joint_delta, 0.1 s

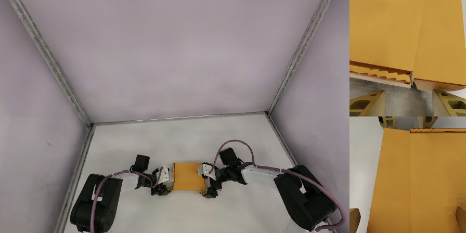R joints 22 105 51 -6 -45 -52, 303 -55 53, 6 79 -61, 100 -7 1, 90. L joints -15 110 51 -8 47 59, 317 90 23, 6 -78 -62, -100 -8 1, 41. Camera -41 63 884, 68 -2 -73, -7 -100 -3

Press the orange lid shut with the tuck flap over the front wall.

R500500499489507502500 L500500504507500486499
